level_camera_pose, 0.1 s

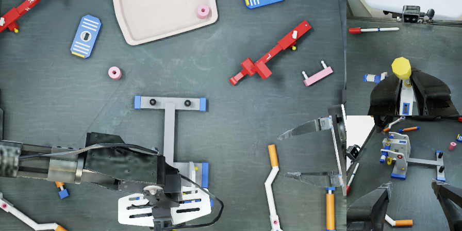R 215 686 -49, -91 39 -15, -16 1 99, 58. L 6 722 -172, 10 85 -53, -99 5 -11, 3. Camera 871, 2 100 3, 100 -2 0
R554671238409539485484501599058 L502681207510585447401505489003

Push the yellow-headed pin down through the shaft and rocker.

R554671238409539485484501599059 L501679209511583445401505489002
